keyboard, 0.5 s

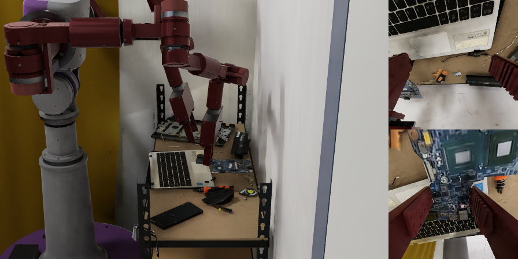R 44 788 1708, -9 100 1, -18 -1 -98, 42. L -6 752 1838, 29 95 -5, 10 2 99, 92. Camera 866, 0 37 93, 100 0 0

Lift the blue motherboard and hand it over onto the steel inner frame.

R> d7 w87 e5 x42 L> a5 f1 s1 i1 e3
